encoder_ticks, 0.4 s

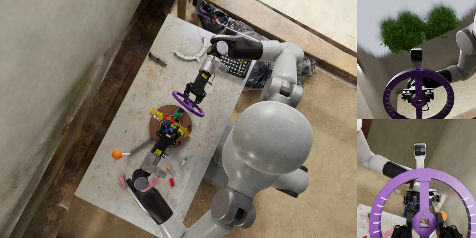R joints 0 57 -4 -120 51 -11 57, 298 -76 467, 5 99 10, 92 -8 39, 34. L joints -25 51 32 -104 -52 -19 -66, 319 45 446, -14 -98 14, -92 7 -39, 28. Camera 256 127 1434, 6 -12 -99, -91 -42 0
2043,2693,2005,683,2624,1917,2700,34,1767,2626,2408,869,1455,1834,1299,28

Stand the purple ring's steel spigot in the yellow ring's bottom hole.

2043,2693,2005,683,2624,1917,2700,0,1717,2593,2432,746,1498,1957,1418,28
